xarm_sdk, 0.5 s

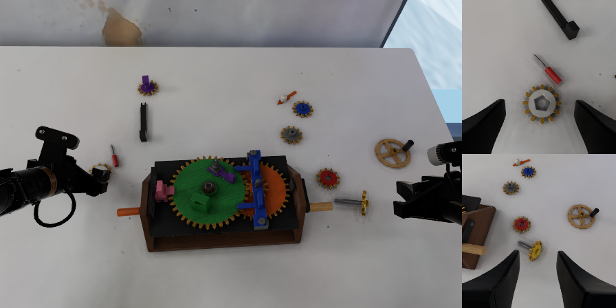R 239 -315 197, 65 13 -75, 20 -98 0, 39. L 351 292 49, 60 -20 -77, -33 -94 -1, 76. Camera 2 4 683, 52 -3 -85, -2 -100 2
right.set_servo_cartesian([238.7, -314.6, 197.4, -179.8, -41.4, 11.5])
right.set_gripper_position(333)
left.set_servo_cartesian([351.1, 292.1, 49.5, -178.9, -39.5, -19.8])
left.set_gripper_position(648)

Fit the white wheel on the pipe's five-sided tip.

right.set_servo_cartesian([238.5, -314.5, 197.3, -179.9, -41.3, 11.5])
right.set_gripper_position(337)
left.set_servo_cartesian([349.4, 291.2, 48.2, -180.0, -39.3, -18.7])
left.set_gripper_position(655)
